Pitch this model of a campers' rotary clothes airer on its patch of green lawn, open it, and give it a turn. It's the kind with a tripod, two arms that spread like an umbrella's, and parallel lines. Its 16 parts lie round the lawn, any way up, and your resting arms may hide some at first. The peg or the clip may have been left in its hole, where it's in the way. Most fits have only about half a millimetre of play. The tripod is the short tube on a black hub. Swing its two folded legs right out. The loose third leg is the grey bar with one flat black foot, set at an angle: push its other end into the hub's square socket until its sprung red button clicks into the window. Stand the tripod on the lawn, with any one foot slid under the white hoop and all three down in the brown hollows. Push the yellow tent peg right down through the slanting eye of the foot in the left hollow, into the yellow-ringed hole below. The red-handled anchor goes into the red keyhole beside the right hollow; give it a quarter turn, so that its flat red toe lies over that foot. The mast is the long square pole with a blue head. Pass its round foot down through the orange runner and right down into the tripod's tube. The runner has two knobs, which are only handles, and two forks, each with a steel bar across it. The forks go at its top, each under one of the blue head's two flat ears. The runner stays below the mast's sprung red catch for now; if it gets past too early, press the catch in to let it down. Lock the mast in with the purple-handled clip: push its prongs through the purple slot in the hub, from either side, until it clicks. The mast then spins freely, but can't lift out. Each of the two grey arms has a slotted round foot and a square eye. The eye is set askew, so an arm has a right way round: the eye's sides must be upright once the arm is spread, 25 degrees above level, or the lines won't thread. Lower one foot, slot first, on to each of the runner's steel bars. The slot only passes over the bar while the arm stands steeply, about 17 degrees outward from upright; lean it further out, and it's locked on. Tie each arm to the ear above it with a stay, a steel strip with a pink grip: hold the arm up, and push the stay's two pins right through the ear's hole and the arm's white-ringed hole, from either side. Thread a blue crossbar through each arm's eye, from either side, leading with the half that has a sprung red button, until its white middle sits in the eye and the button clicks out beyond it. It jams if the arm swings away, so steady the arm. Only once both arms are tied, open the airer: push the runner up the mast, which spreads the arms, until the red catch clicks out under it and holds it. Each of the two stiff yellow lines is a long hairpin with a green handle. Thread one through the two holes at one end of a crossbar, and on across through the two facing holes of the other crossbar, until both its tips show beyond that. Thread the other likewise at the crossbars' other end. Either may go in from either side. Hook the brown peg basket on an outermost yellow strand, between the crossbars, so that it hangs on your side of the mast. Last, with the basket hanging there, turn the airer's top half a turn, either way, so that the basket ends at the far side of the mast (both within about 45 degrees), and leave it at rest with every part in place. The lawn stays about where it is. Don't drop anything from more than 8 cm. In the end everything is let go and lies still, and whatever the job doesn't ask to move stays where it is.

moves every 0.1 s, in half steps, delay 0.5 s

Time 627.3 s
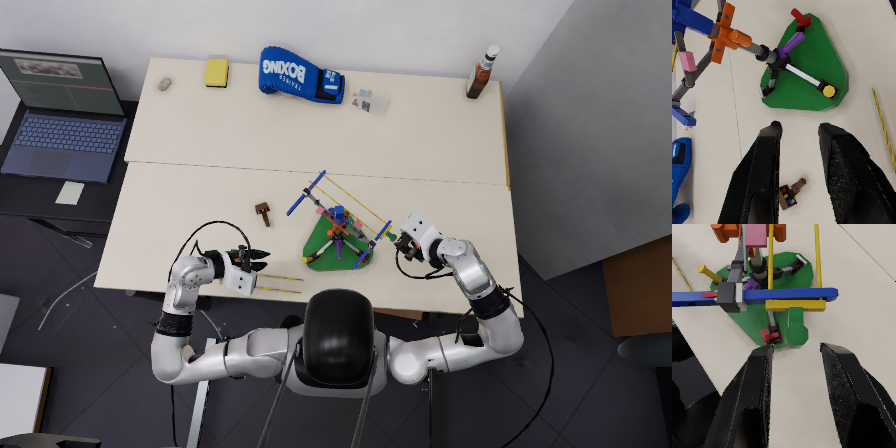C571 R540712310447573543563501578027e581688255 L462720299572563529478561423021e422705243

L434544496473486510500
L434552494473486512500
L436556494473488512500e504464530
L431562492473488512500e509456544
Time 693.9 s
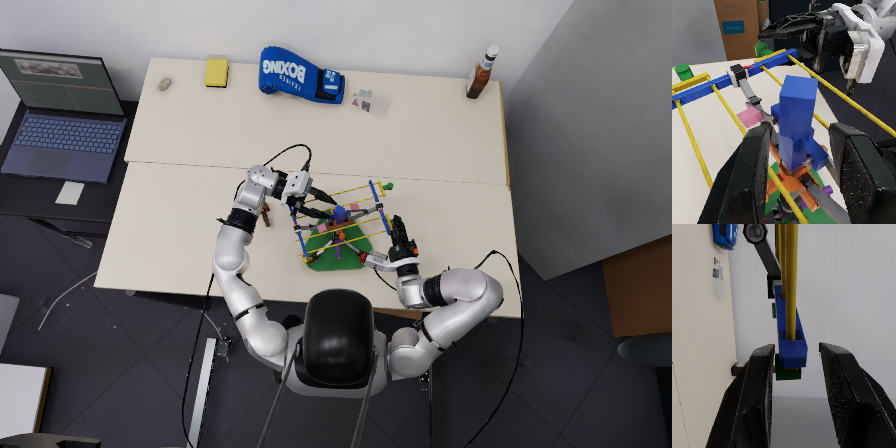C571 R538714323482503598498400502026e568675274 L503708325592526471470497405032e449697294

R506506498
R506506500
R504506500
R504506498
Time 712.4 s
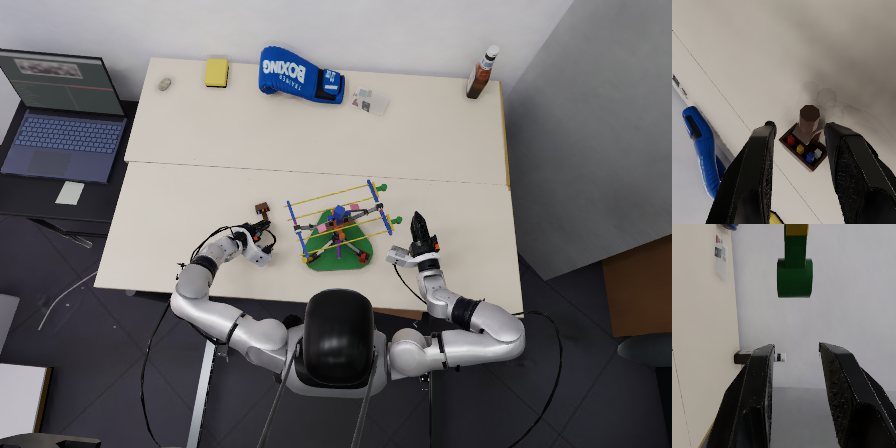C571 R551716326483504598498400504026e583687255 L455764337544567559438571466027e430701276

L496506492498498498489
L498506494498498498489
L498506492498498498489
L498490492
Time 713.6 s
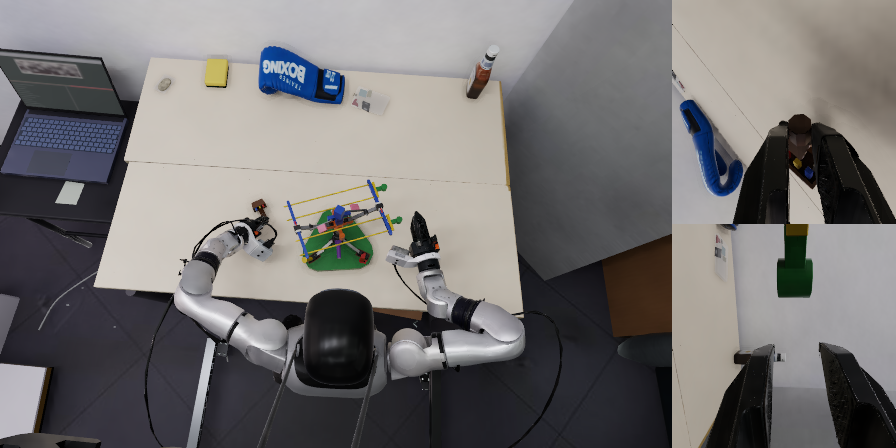C571 R551716326483504598498400504026e583687255 L455760339542567561437570466012e430700277

hold
hold
R507486514490502501474 L505476478488502495490
R512472525478502501474 L508452459477506491490
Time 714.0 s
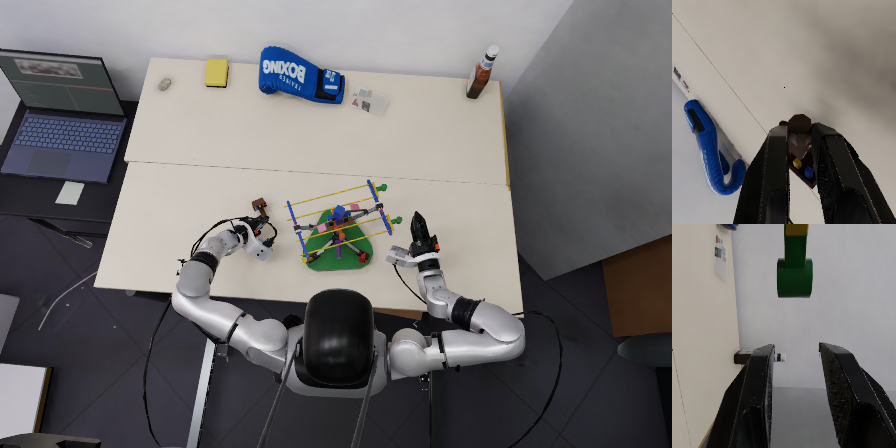C571 R551716326483504598498400504026e583687255 L455759339543568560437570466012e430699276

R514464529476502501488 L513446451475508488490
R500468528468500502500 L522454437467512484490
R488464529462500502500 L523454424461514482490
R479464521460500508500 L523450420459516481490
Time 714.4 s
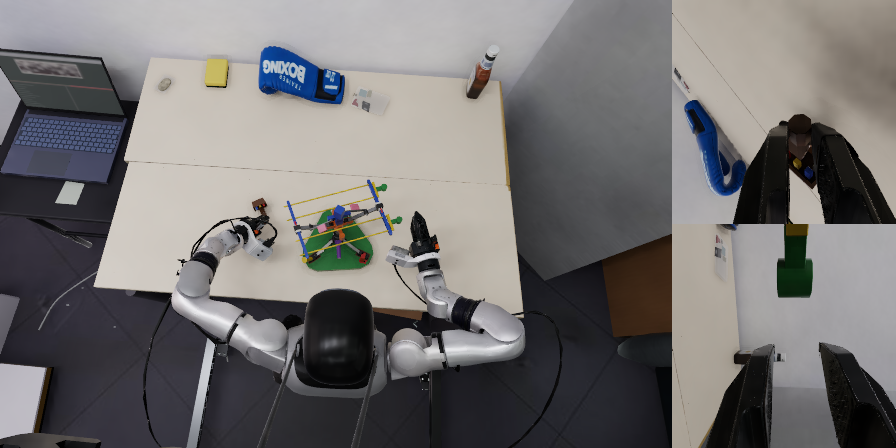C571 R551716327483507598498400507012e583687254 L455758338543569559437569465012e430698275

R477472513463500512500 L521452421459516481490
R484482507475500512500 L517466445471512486490
R482486501475498514500 L517468445469510486490
R478486497473498518500 L514466435463510486490
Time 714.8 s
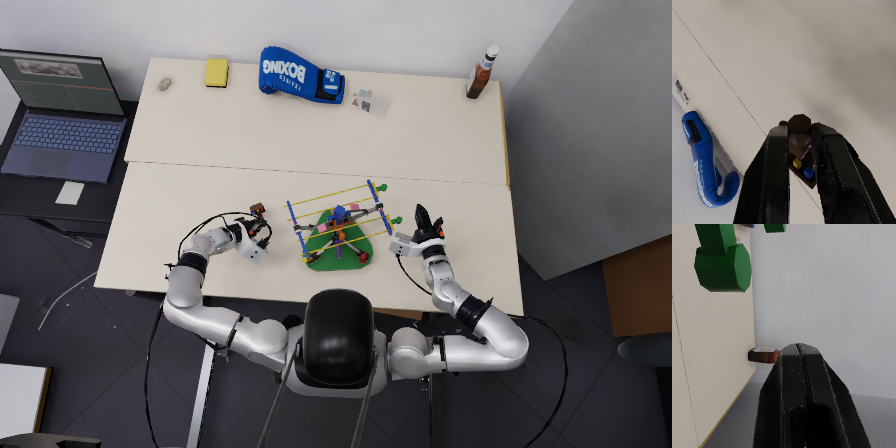C571 R551709332483524596499403524000e583686252 L456748329550575544439566456012e428693271

R480486499479498513500 L513470449473508486490
R478488497479498515500e495494512 L515470447471508484490
R472490494475496520500e493494514 L516466437465510484490
R478486497481498515500 L515470451473508486490
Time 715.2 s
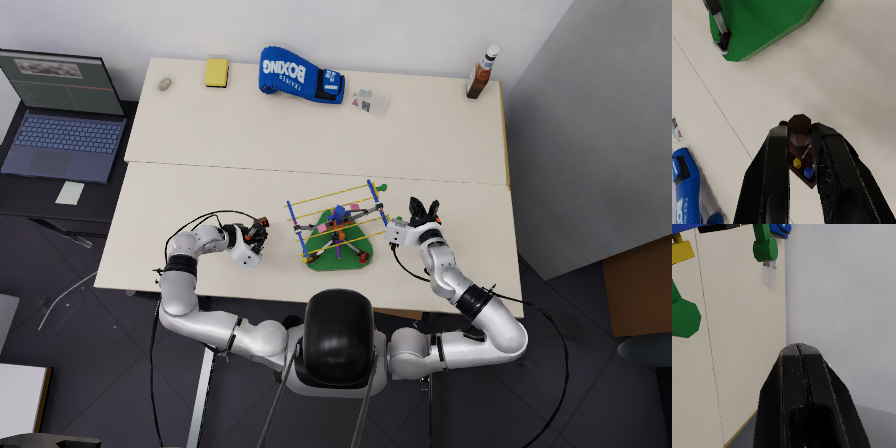C571 R547707333481542589504410543000e581681255 L458741318557578524440560447012e428691268

R476482495481496517500 L519472445469510484490
R471488490475494522500 L520470437463512484490
R465490486472492526500 L530464428457512481490
R463490482472492528500 L534466428455514481490
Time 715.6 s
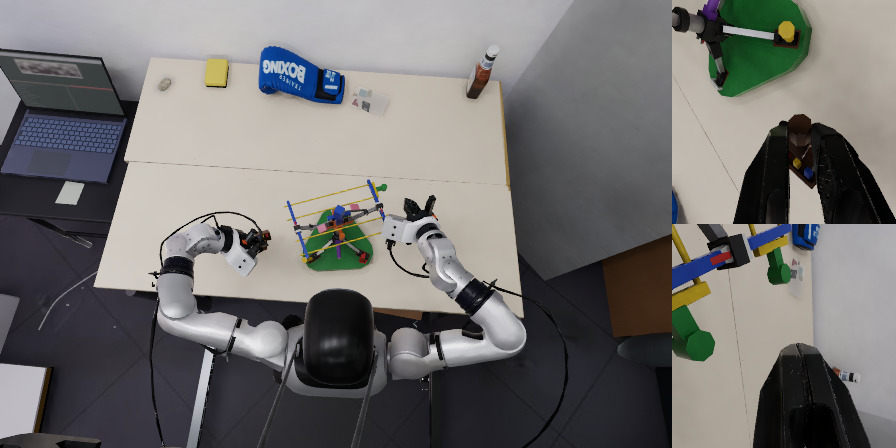C571 R543707331474554580510419558000e579679257 L460735309563577507441554440012e427690266

R463490480472490530500 L548474435453512483490
R465492478470490530500 L561478442451510485490
R469492480474490528500 L572478460457504489490
R473492480480490525500 L578474473461500492490
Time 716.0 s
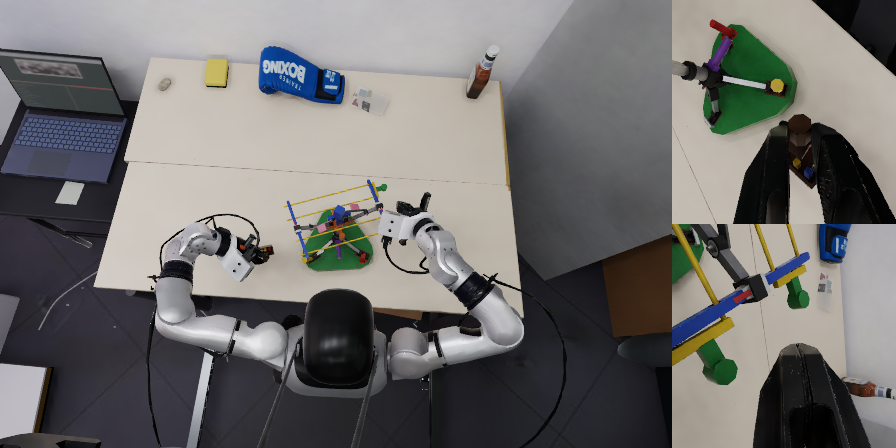C571 R538707329466563569515431571000e578677259 L463729299569572488441546434012e427689264

R477492481483492523500 L577474483470496494490
R475492478482490527500 L577472487472494496490
R474492476478488529500 L578472491474492498490
R481488483485492523500 L554480495482494499490
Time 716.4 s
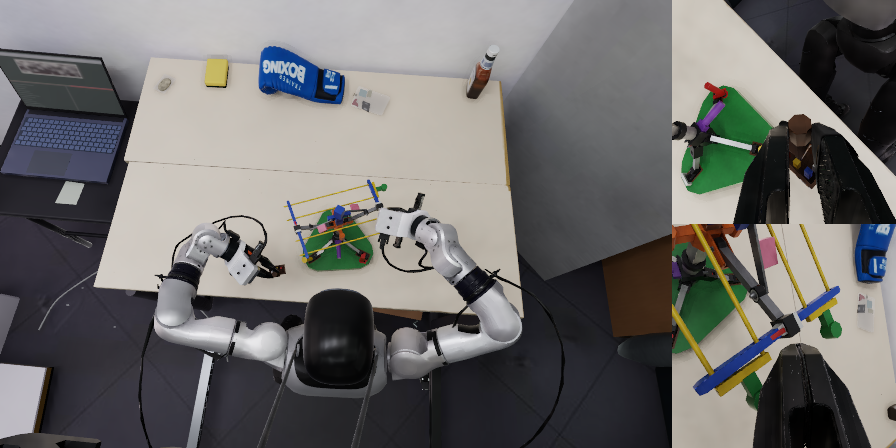C571 R532708325452569555520448583000e577676260 L472725290573560467440533427012e427688264

R481486481485490523500 L544484497486494499490
R478490475482488527500 L546482499486492497490
R476492469478486533500 L558474500484492497490
R476490467478484535500 L564472500482492497490
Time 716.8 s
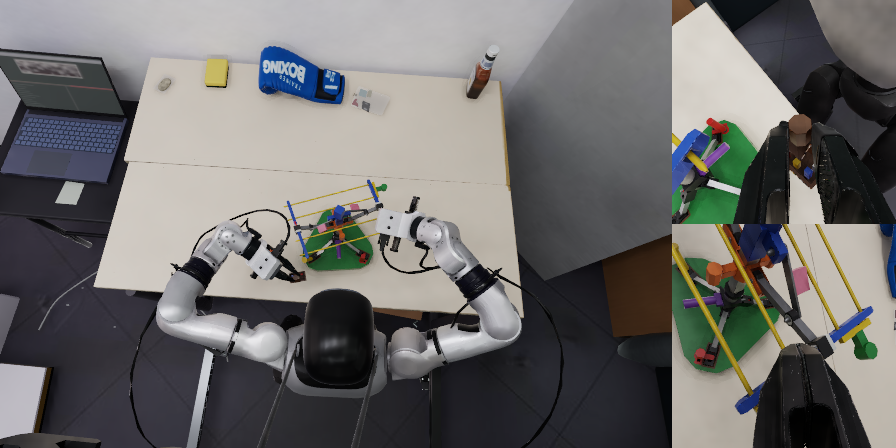C571 R528709320440568542520463590000e577677261 L485719288575554461443523421012e428687267

R480488469482486533500 L570470506482490499490
R484488475486488529500 L571470508480490499490
R487488481490492525500 L565472510482490499490
R489488487493494518500 L547478511486490499490
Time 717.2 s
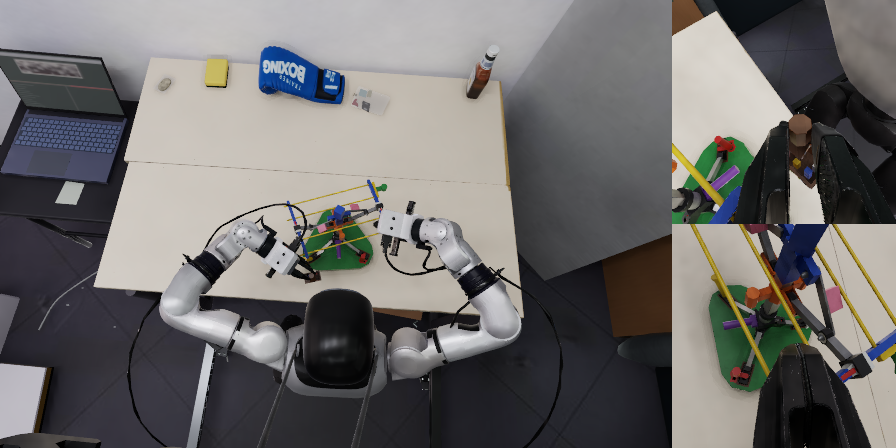C571 R525710316429564529518477596000e578679261 L494716288576551460445517418012e431685271

R491488487493494516500 L522484525492492498490
R491490487493494514500 L504490532494496498490
R493492488493494514500 L498494534
R493492490495496512500 L498494528
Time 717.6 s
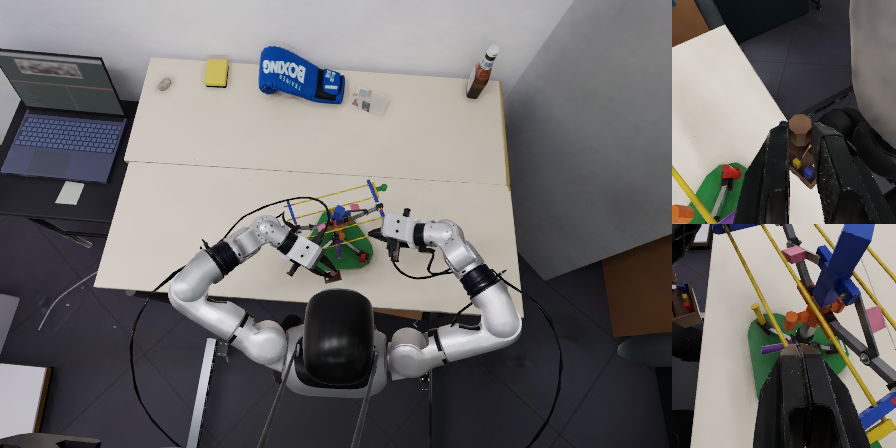C571 R522710311417554516513490599000e579681261 L506712289577548458448509415012e436682277

R496490494497498512500 L499494522
R496490494497498510500 L499494520
R496490494497498510500 L499496518
R496490494499498510500 L499496518498498496490
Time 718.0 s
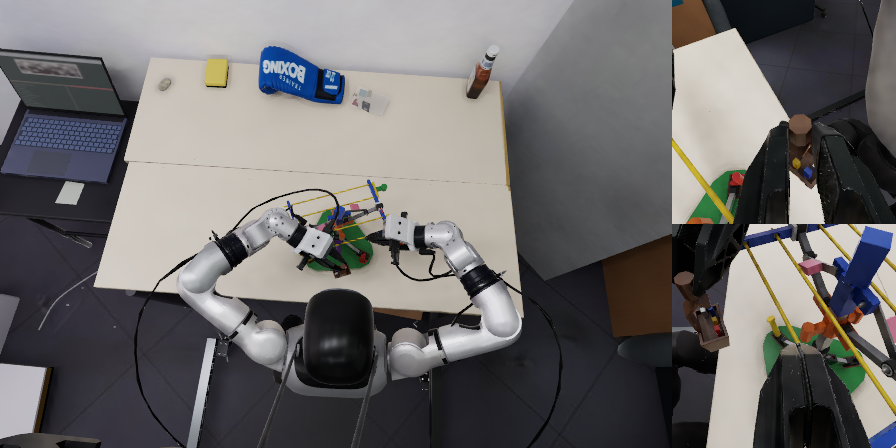C571 R521710308414549511510495599000e579682261 L508710294578547459451505413012e439681281

R496492494499498510500 L499496516
R498490498498498508500 L501494512
R498490500498500506500 L502496506
R500490504 L502496502
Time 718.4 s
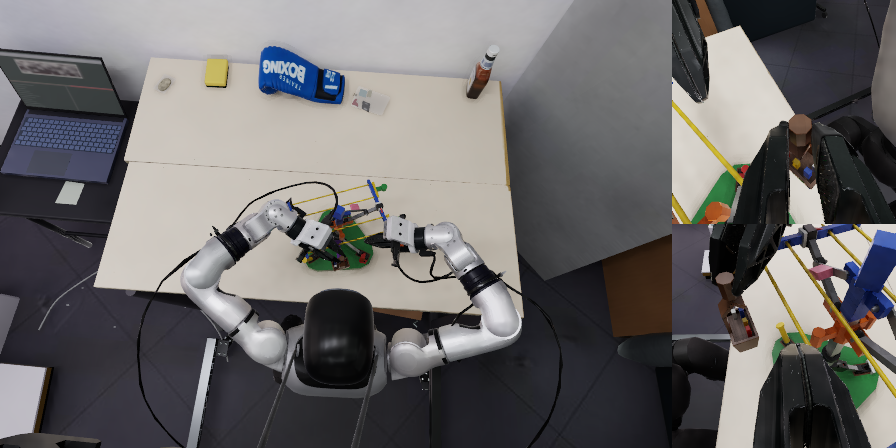C571 R520710307411546508508498600000e580682261 L508710297578547459451505413012e440682283

R500490504 L502496500
R500490504 L502496500
R500490504 L502496500
R500490504 L502496500
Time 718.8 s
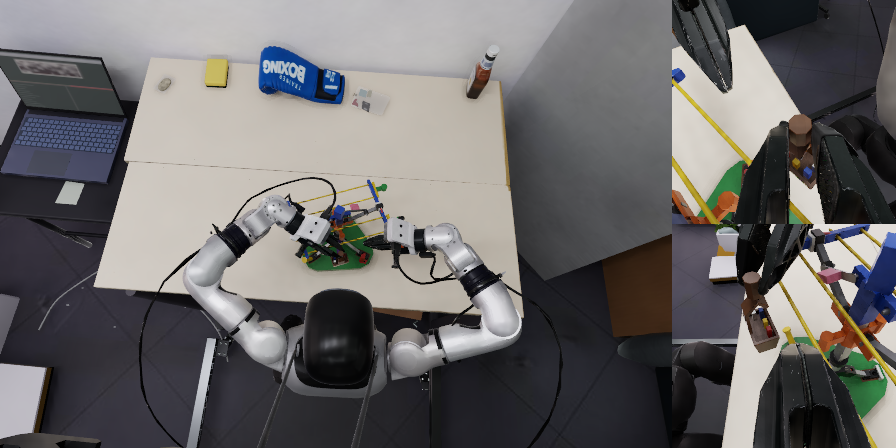C571 R519710306410544506506500600000e580683261 L507710300579547460452505412012e441682284

R500490504
R500492504
R500494504
R500496502
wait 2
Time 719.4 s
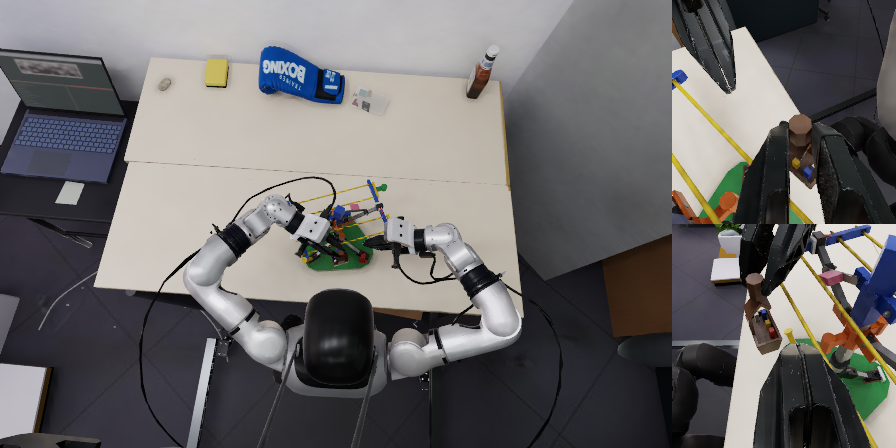C571 R519709306410543506507500600000e580683261 L508709300579546459452505412012e441682284

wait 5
R500500498e502500498
R502500494e504502494
R502500492e503502492
R500502492e502500494
R498502494
R498504496
R500504496
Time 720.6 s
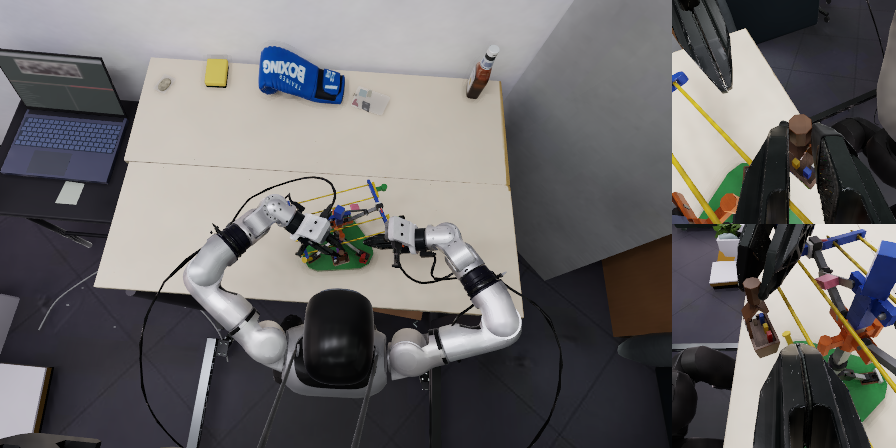C571 R520709306409542507508500600000e580683260 L508709300579545459452505412012e441682284

R500504496
R500504498
R500504498
R498504498
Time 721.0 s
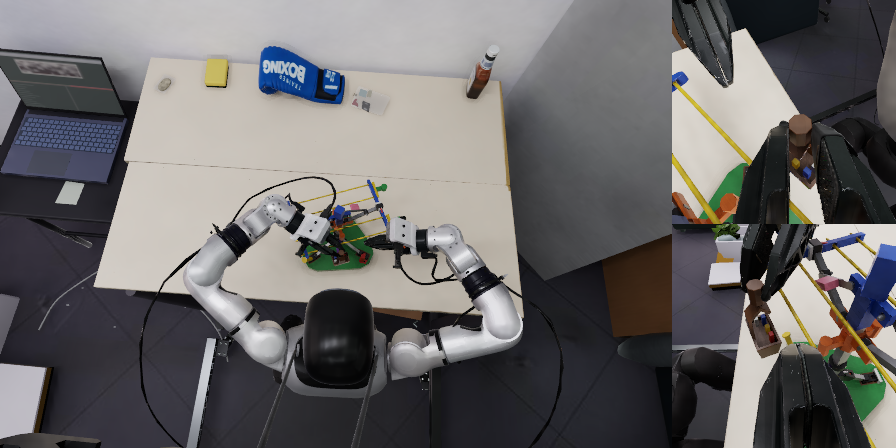C571 R520708306409541507508499600000e580683260 L508709300579545459452505412012e441682284

R498504498
R498504498
R500504496
R500504496
R498504496
R500504498
L497498510
L491496519
L490496527
L492496527
L493500524
L493500522
L495500516
L497504510
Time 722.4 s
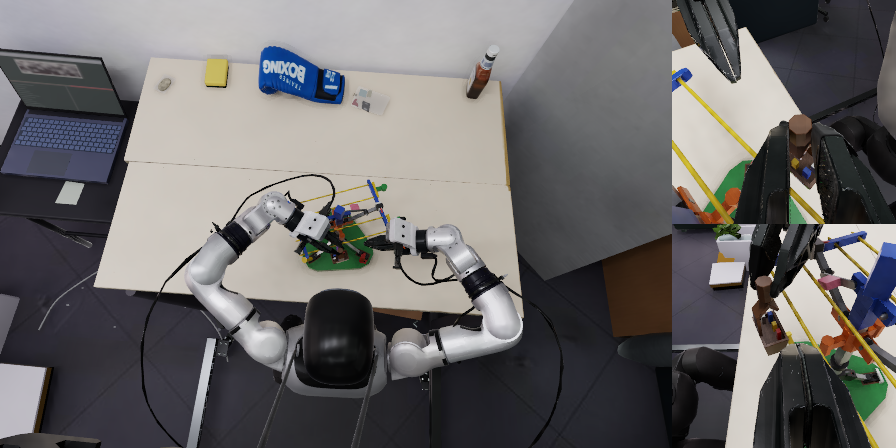C571 R520708305409541507508500600000e580683260 L507709302579545459452505412012e442683285

L498510504
L498514500
L500516500
L500512500
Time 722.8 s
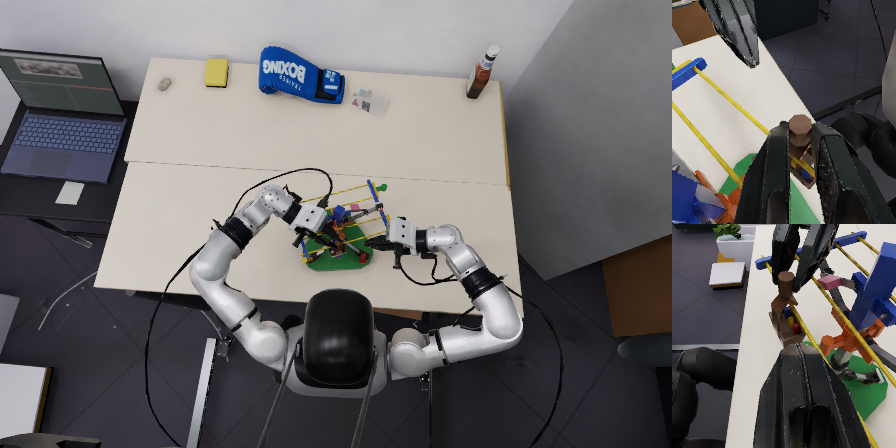C571 R520708305409541507508500600000e580683260 L506710306579545459452505412012e443684286

L498508498
L498506498
L500506498
hold
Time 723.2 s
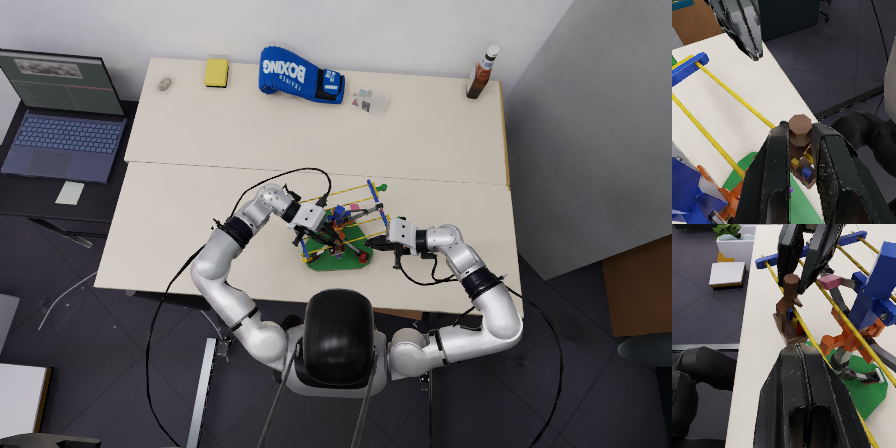C571 R520708305409542507508500600000e580683260 L505711306580544459452505412012e443685287

hold
L498504498
L498504498
hold
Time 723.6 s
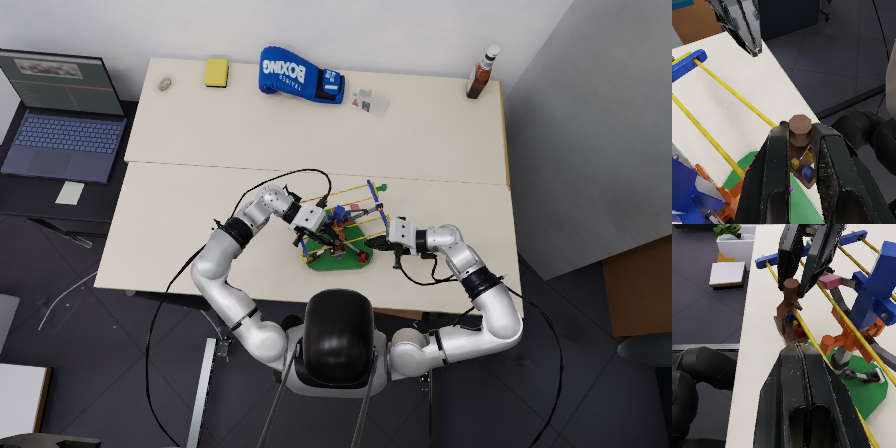C571 R520708305409542507507500600000e580683260 L505712306579545459452505413012e443685287

hold
L500502500502502502514
L500500500502502502514
L500500500502500500511
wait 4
L488494505
L481488509
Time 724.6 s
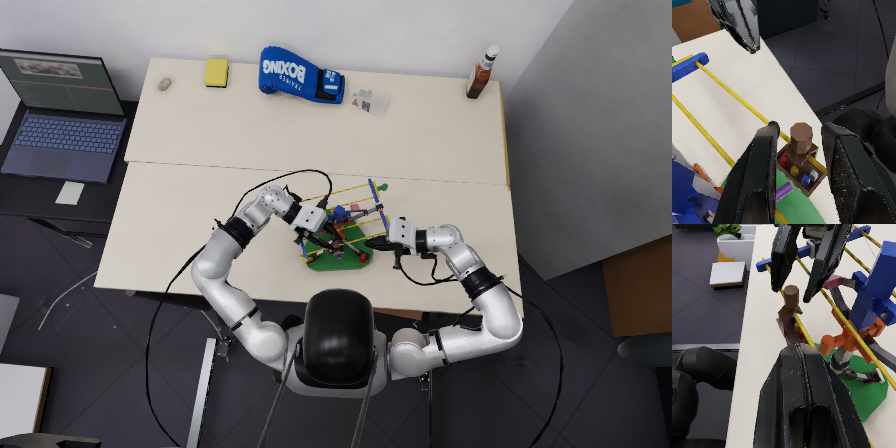C571 R520708305409542507507500600000e580683260 L505712306579545459451506413024e443685287

L477486513
L487488511
L491488509
L490488507
L489486509
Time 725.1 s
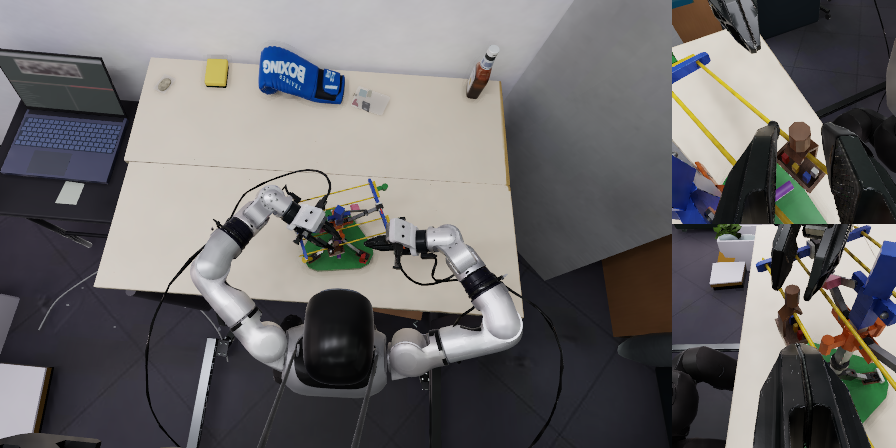C571 R520708305409542507507500600000e580683260 L504712306579546459451506413024e443685287

L487486509
L487486509
L490488507
L496490504
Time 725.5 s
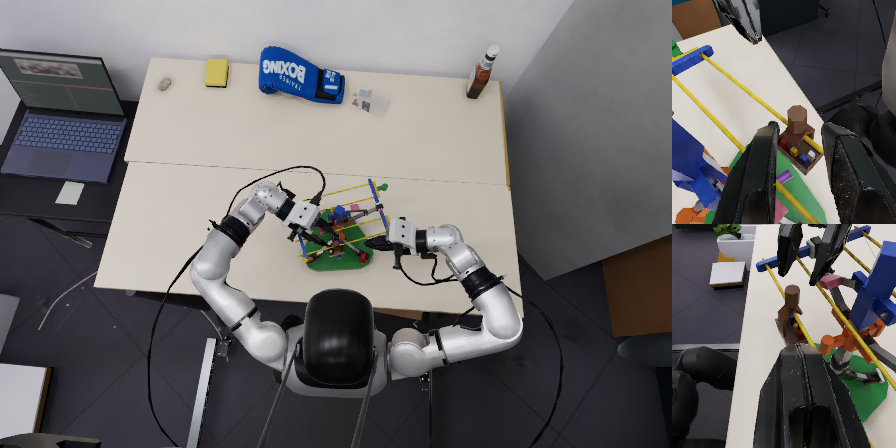C571 R520708305409542507507500600000e580683260 L501711308579546459452505413024e443685287

L500492502
L500494502
L500494502
L500494502
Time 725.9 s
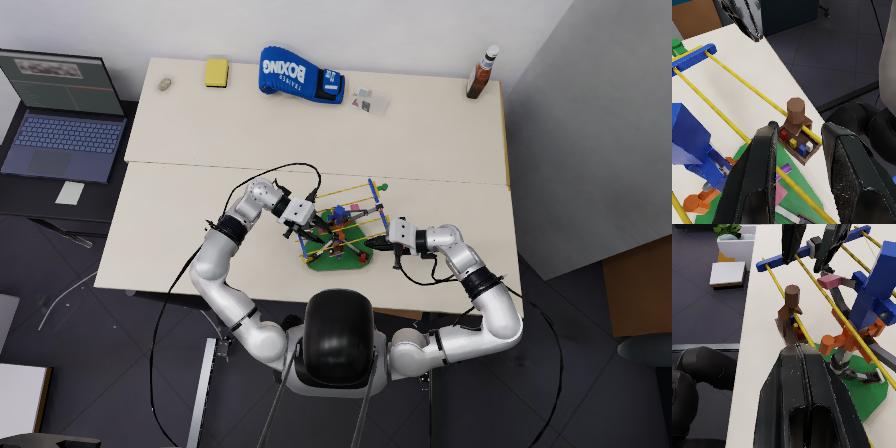C571 R520708305409542507507500600000e580683260 L499710309579546459452505413024e443685287

L500494502
L502494502
L502496502
L500496502
L500496500
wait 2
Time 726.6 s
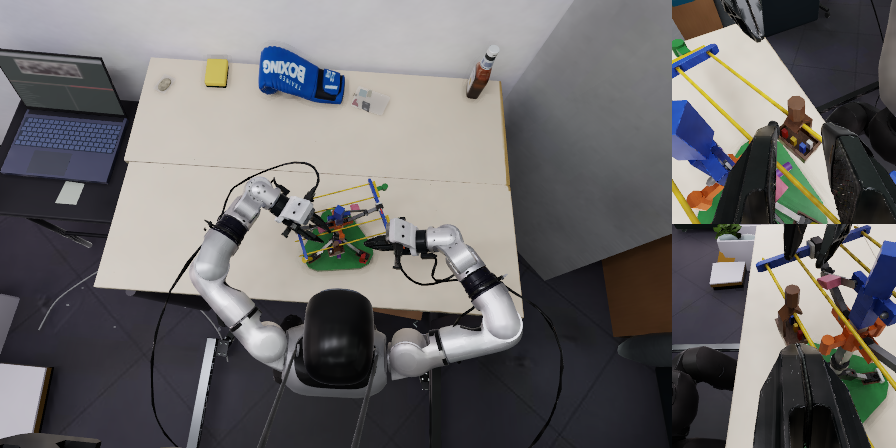C571 R520709305409542507507500600000e580683260 L499709309579546459452506413024e443685287

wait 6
R526486498 L496488492506504506476
R554474495 L491478485515506513476
R566468498 L489478483517506517489
R566484504500514498500 L502488474521506521500
R563498508500524498500 L516492463526508524500
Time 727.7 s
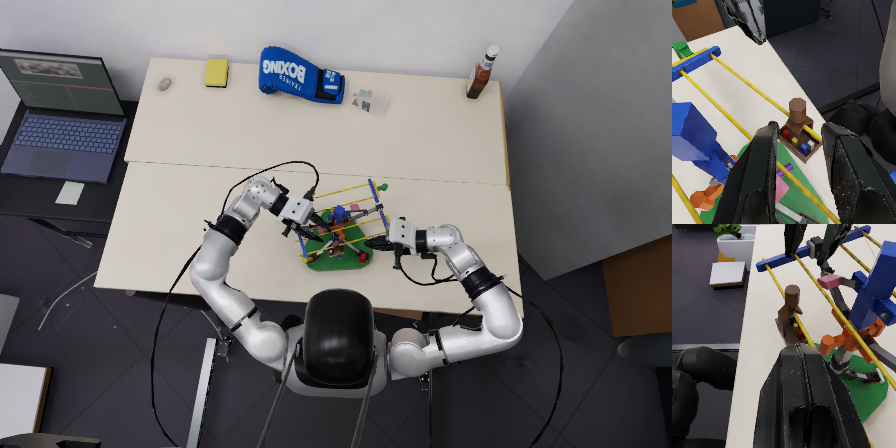C571 R520709305409542507507500600000e581683259 L499709309579545460452506413024e443684286

R551516513500534498500 L526498464530510526500
R539528516498536496500 L528504474530510528500
R527536514496538494500 L529508488532508526500
R523538515496538494500 L530508494532506526500
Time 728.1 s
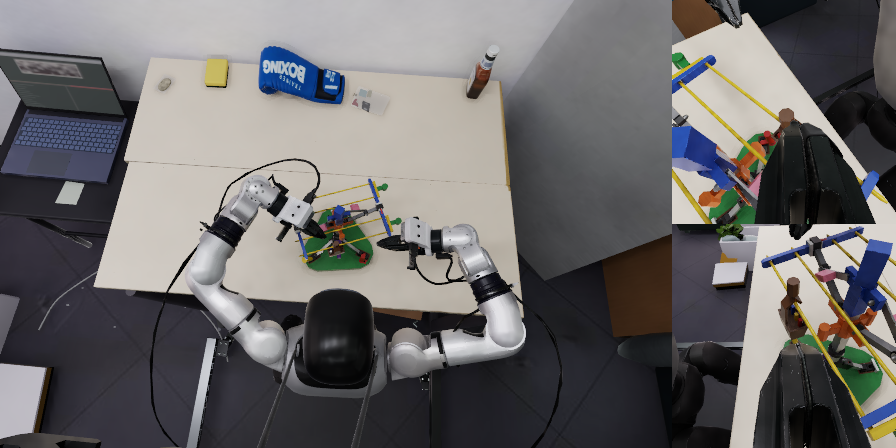C571 R529705304409542508509500600000e582685255 L498704306574555462448512416000e442680283

R523540515498538496500 L528512502532506526500
R523540515498538496500 L529512510532506526500
R523542515496538496500 L529512518534506526500
R523542515496538496500 L530512524534506526500
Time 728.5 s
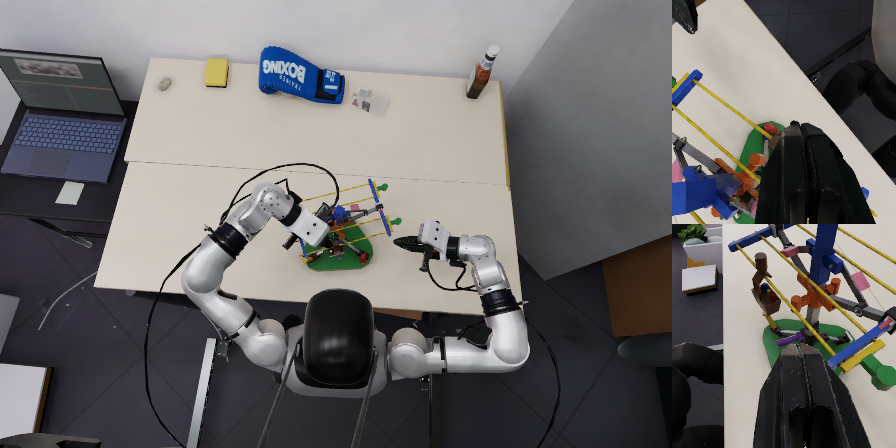C571 R538708307414543527531501595000e584688248 L503701301562572470439520423000e444674281

R523542515496538496500 L530514534536506524500
R523542513496538496500 L529514544536504524500
R521540513496536498500 L527518554533504522500
R519536509496532498500 L526518559531502520500
